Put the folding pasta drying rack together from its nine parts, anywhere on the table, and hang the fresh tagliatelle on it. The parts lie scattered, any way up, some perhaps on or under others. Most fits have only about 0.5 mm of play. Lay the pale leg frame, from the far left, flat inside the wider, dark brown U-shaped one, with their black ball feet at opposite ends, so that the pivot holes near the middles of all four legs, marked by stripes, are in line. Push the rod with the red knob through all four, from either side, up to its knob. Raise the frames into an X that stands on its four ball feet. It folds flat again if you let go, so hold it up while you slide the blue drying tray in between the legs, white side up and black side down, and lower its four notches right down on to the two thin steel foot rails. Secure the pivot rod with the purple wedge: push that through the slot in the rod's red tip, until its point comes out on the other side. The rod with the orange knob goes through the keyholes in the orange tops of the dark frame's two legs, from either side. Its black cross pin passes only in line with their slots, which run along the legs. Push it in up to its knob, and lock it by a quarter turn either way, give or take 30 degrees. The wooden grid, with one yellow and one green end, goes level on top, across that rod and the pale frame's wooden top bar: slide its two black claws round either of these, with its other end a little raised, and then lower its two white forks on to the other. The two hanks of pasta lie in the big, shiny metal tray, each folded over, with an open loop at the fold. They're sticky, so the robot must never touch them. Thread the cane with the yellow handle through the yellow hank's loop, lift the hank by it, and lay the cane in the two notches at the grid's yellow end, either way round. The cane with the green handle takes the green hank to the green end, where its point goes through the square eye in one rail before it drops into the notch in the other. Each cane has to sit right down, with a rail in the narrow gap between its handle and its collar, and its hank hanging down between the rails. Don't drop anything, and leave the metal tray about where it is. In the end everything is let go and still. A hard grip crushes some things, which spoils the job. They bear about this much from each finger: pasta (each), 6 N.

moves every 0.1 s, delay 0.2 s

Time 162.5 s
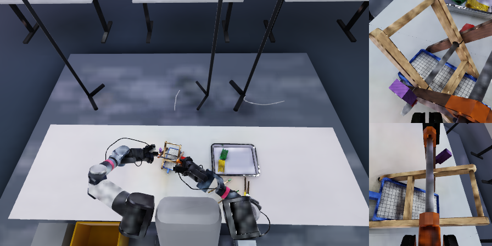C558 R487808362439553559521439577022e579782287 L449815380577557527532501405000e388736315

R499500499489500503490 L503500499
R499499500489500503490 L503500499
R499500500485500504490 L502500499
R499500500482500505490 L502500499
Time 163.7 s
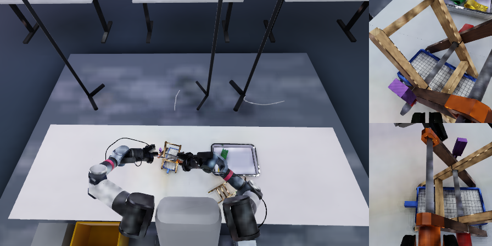C558 R487808362428566523527497596022e581774305 L449815380578557526532501405000e389736315

R499501500494500502490 L496500502
R499501500494500502490 L495499503
R500500499493500501490 L495499503
R500500499494500501490 L495500503
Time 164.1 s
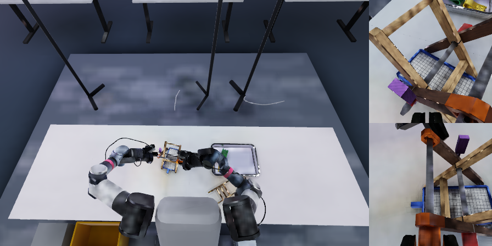C558 R486808362426565516527508596022e580773307 L448815380578557526531500405000e389736315

R499501500489500503490 L496500502
R499501500483500505490 L497499502
R499501500481500505490 L498499502
R500501500481500505490 L498499502
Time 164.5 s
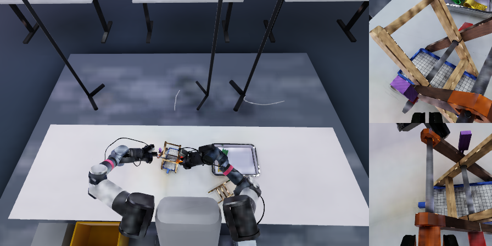C558 R486808362423564506526522594022e578772310 L448815380578557526531501405000e389736315

R500501500481500505490 L497499502
R499501500481500505490 L498499502
R499501500481500505490 L499500501
R499501500481500505490
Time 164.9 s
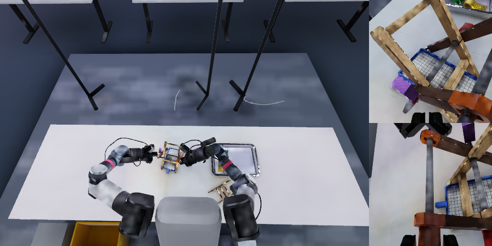C558 R487808362418555487523553582022e573770316 L448815380578557526531501405000e389736315

R499501500481500504490
R499501500481500504490
R499501500489500503490
hold
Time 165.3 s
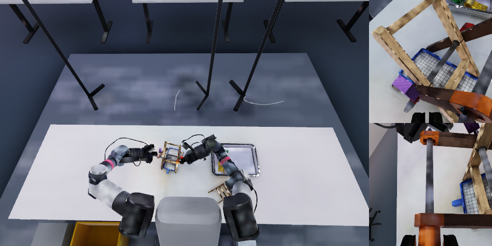C558 R487808362414545475519572566022e568769320 L447815380578557526531501405000e389736315

hold
hold
hold
R500500499500500500515
